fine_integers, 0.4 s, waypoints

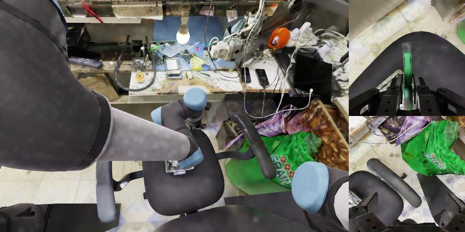R 325 -474 314, -3 -1 -100, -64 -76 2, 85. L 387 -89 -99, 15 -11 -98, -58 -82 0, 12. Camera 53 38 561, 51 -5 -86, -5 -100 3
32528,-47355,31438,29358,-10729,-437,8494,38714,-8945,-9907,29260,-9326,2728,1227

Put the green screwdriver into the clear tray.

32525,-47354,31433,29358,-10728,-439,8497,33930,-6021,-16598,30975,-2990,3017,33
